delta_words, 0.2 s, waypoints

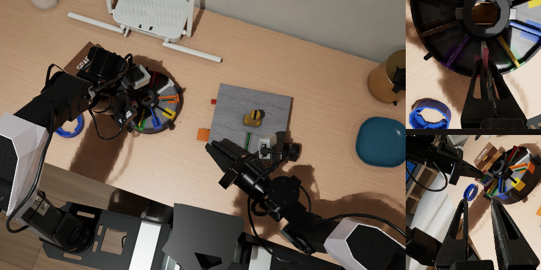R 23 747 143, -73 10 68, 49 77 41, 22. L -180 838 261, 21 96 18, 64 0 -77, 4. Camera 929, 0 98 22, 100 0 0

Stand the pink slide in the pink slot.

R right 0 open 1 L right 1 down 3 tipaway 0 close 4
